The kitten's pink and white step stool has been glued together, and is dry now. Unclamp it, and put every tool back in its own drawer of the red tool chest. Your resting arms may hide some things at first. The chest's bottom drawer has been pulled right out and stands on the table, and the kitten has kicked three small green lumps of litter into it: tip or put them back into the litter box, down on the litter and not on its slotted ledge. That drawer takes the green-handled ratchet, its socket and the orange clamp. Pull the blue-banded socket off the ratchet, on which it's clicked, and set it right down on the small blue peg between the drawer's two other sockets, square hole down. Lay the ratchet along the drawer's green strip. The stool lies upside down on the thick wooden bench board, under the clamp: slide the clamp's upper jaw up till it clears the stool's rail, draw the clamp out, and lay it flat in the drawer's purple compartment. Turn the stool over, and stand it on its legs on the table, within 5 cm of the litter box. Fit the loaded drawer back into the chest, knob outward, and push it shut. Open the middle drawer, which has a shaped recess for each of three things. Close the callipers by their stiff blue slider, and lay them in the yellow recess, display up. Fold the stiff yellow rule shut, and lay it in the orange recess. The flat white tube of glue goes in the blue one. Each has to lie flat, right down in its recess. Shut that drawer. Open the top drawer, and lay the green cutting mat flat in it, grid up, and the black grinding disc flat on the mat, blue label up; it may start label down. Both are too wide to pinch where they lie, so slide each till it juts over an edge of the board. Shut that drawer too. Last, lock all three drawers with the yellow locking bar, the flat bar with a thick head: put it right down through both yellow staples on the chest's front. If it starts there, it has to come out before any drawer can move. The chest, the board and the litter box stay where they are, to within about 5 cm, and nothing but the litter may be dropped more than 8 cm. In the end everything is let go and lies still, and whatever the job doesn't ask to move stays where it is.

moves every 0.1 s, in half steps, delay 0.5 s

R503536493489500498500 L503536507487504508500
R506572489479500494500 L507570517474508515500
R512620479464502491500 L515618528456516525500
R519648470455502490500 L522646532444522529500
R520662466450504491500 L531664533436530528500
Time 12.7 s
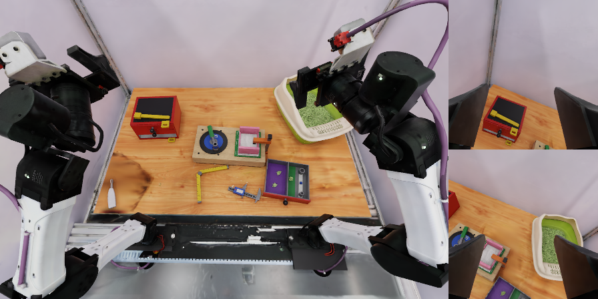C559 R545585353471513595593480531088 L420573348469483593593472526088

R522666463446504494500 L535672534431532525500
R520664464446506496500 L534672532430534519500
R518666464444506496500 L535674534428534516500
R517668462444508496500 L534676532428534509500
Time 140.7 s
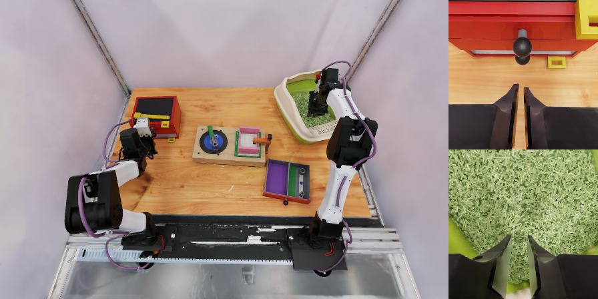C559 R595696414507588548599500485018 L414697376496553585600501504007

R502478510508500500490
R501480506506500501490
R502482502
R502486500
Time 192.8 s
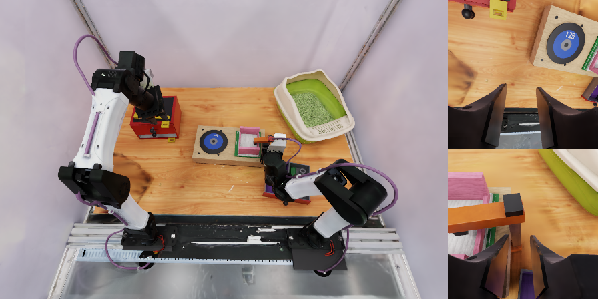C559 R540690368510522597599499490026 L438648368510591540597482518040

R496504499
R498502498
hold
hold
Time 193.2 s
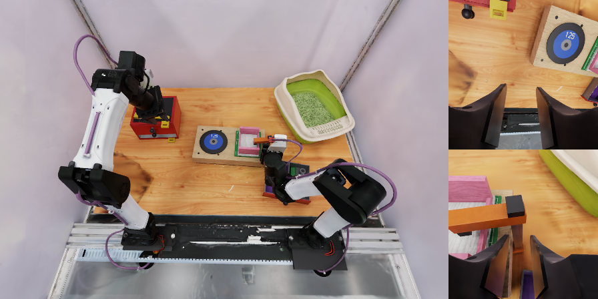C559 R540690367509521597600500491026 L438648368510591540597482518040

hold
hold
R503502507498496500500
R503504514498490500500
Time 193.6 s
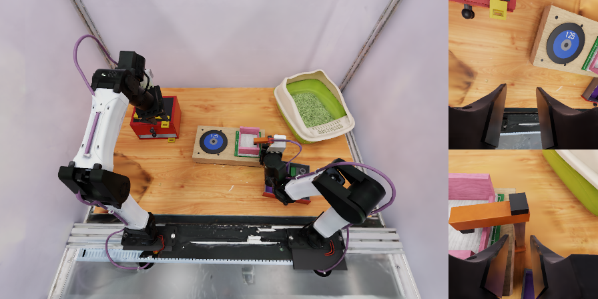C559 R539691367508521597600500492026 L438648368510591540597482518040

R503504518498486498500
R505504515500488498500
R503502518500486500500
R501500518502484502500
R502500522502482502500
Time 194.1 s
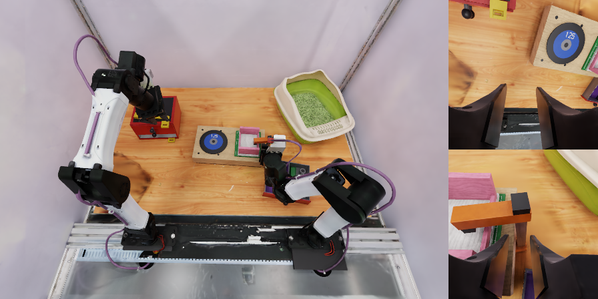C559 R538691367504522597600500496026 L438648368510591540597482518040

R501498518502486502500
R498496513502490502500
R498494509
R499494506
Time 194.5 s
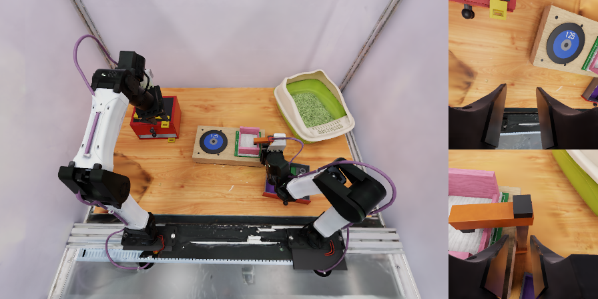C559 R538692369499523597600499502026 L438648368510591540597482518040

R503494507
R505496507
R505496505
R503496504
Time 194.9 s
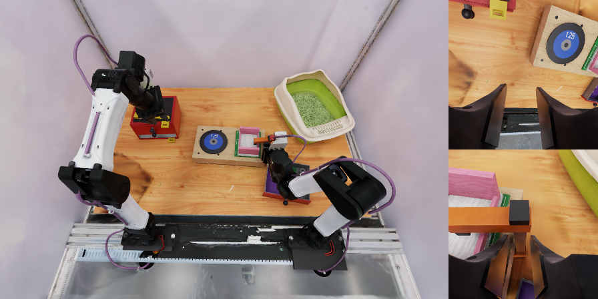C559 R538693370493524597600500507026 L438648368510591540597482518040

hold
hold
hold
R500498500502502500474
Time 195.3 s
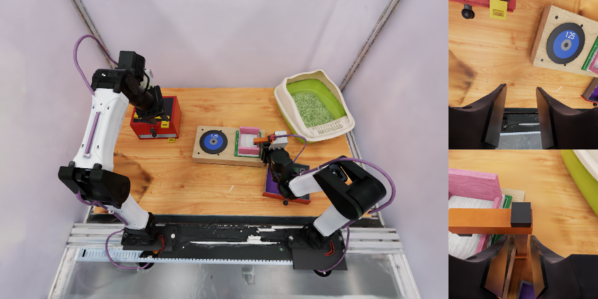C559 R539692371492523597600500508026 L438648368510591540597482518040

R498498500500502500474
R500498500500502500484
R500498500500500500487
R500498500500502500487
R500500500500500500487
